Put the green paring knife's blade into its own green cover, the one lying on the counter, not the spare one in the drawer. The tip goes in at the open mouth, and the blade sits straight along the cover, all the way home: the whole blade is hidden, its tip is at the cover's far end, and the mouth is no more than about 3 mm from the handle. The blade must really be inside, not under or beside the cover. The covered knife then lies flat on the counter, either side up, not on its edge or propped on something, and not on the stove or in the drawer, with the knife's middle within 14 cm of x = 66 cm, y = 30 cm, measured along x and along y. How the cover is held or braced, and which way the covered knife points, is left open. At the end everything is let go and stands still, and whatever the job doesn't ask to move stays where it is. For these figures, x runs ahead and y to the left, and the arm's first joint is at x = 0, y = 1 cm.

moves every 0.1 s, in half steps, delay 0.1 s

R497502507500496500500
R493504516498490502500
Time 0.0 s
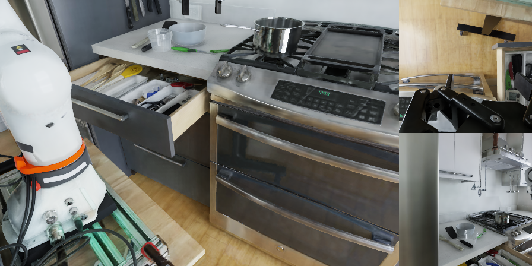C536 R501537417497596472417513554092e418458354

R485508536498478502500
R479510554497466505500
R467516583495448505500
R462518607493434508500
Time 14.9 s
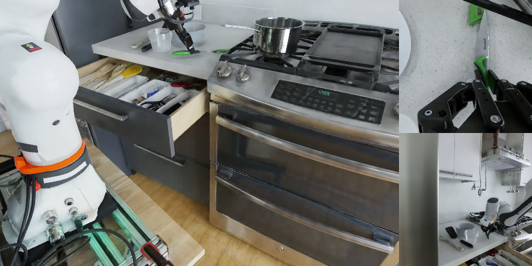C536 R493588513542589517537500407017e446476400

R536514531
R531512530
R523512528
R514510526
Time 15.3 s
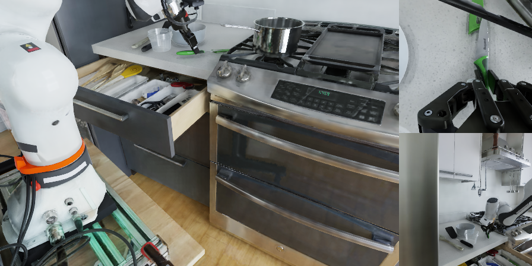C536 R496589514542589517537500407017e448477400

R510510525
R509512523
R507512521
R507512521
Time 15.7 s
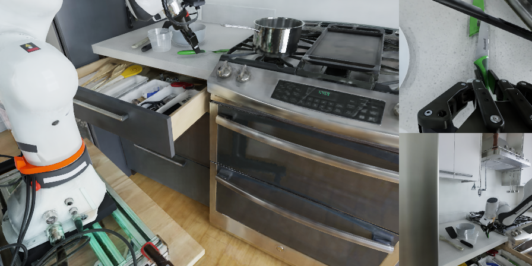C536 R497589514542589517538500407017e448477401

R506512519
R503510514
R500508508
R495506503
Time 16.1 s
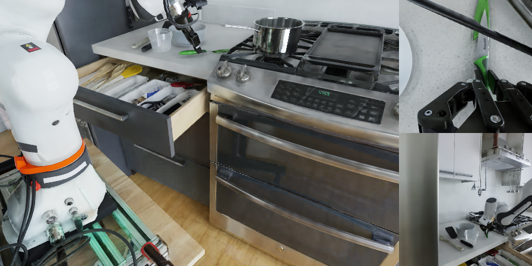C536 R499589517541590517539500408017e449479402

R494504499
R495504495
R497504495
R499502494
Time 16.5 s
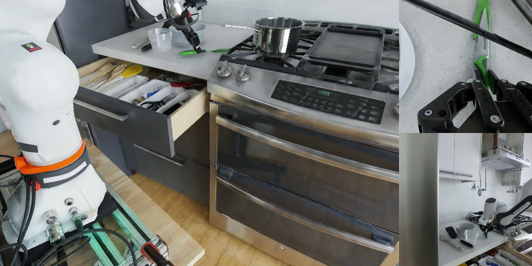C536 R498590517540590517539500408017e449479403

R499502494
R499502494
R499502494
R499502494
R499502494
R499500494
R499500494
R497490497498500502490
R498478498497500505490
R487472497495500507490
R478466495495500505490
R467468491
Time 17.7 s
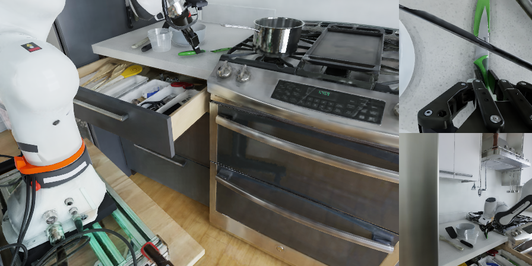C536 R497590517537591517539501408017e449479403

R458470487498500500490
R453472482498500500490
R452474476
R451474472
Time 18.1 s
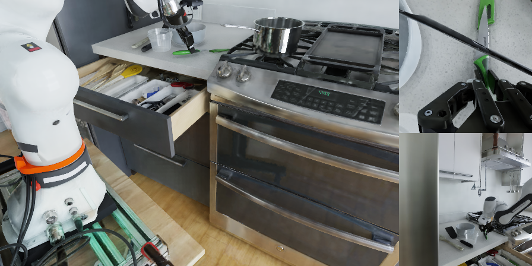C536 R490589517534593516540501409017e447478402

R451476472498502498490
R459484474
R468492476
R482498482500506498490
